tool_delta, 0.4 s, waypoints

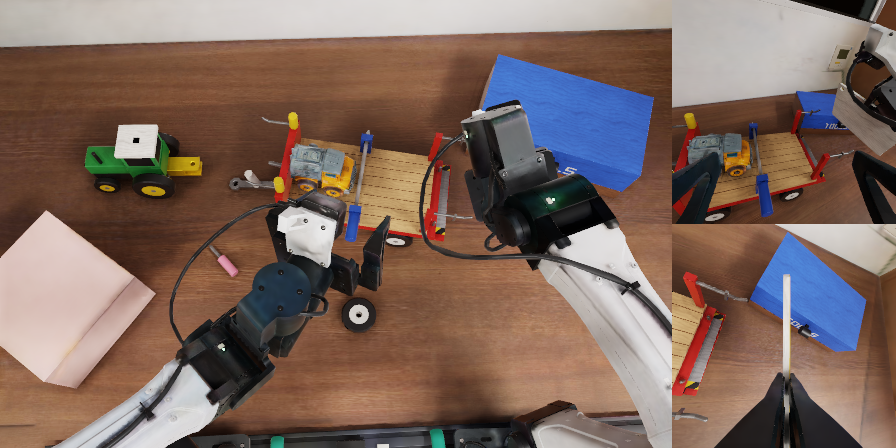R 240 666 332, 31 74 60, 90 -43 7, 4. L 16 636 262, 46 19 87, 88 -18 -43, 98. Camera 898, 0 93 36, 100 0 0

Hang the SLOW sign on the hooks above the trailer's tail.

R487467554497479526496 L464522525487501512501
